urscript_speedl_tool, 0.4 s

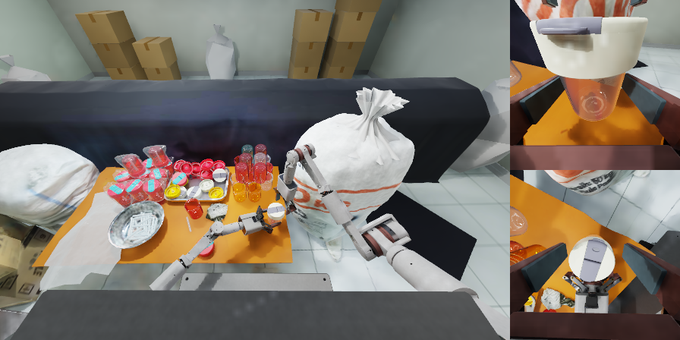R 127 717 434, 0 100 0, 45 0 -89, 77. L 103 790 426, 87 29 40, 42 1 -91, 77. Base. Camera 842, 0 73 68, 100 0 0

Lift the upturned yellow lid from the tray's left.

speedl(in_tool([-0.144, 0.022, -0.131, 0.62, -0.36, -0.38]), a=5) # right
rq_move(0) # right
speedl(in_tool([-0.008, -0.008, -0.125, -0.01, -0.03, -0.01]), a=5) # left
rq_move(0) # left
set_base([0.000, 0.000, 0.000])
